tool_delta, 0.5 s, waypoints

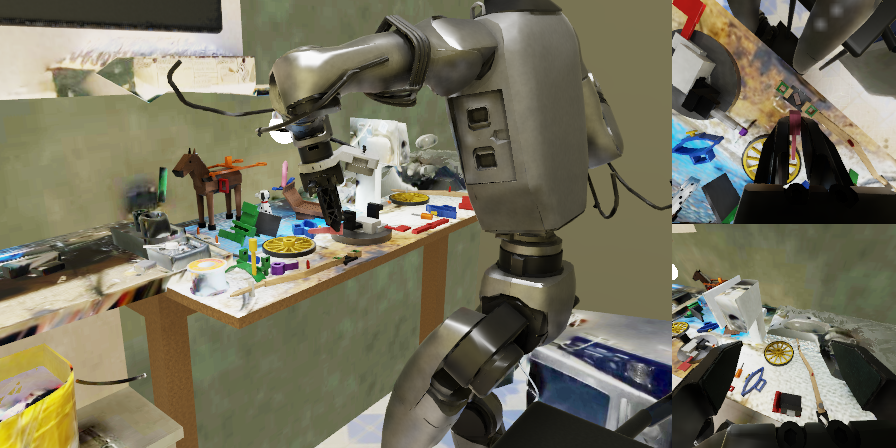R 293 99 1115, -91 25 33, 35 3 94, 82. L 0 241 803, 26 97 1, -3 2 -100, 10. Camera 302, 0 29 96, 100 0 0

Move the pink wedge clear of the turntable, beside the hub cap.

R500500500 L480515503499498503490
